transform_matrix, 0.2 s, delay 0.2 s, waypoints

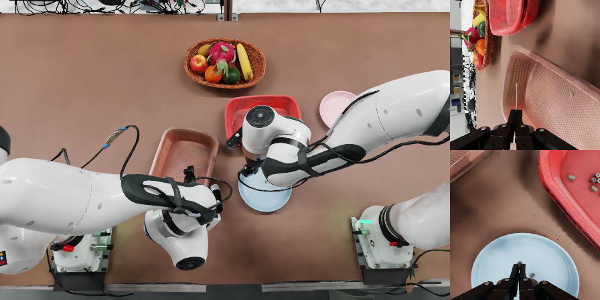R 192 -83 83, -9 -4 -100, 74 -67 -4, 5. L 179 139 137, 82 8 -57, -57 -6 -82, 4. Camera -89 23 1049, 35 0 -94, -1 -100 0
right matrix: 0.670 0.737 -0.091 0.192 0.737 -0.675 -0.040 -0.083 -0.091 -0.041 -0.995 0.083; gripper: 0.005
left matrix: 0.103 -0.569 0.816 0.179 -0.995 -0.059 0.084 0.139 0.000 -0.820 -0.572 0.137; gripper: 0.004

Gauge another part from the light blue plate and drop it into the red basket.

right matrix: 0.365 0.896 -0.253 0.197 0.923 -0.385 -0.030 -0.021 -0.125 -0.222 -0.967 0.113; gripper: 0.000
left matrix: 0.102 -0.571 0.814 0.179 -0.995 -0.060 0.083 0.139 0.002 -0.819 -0.574 0.137; gripper: 0.000
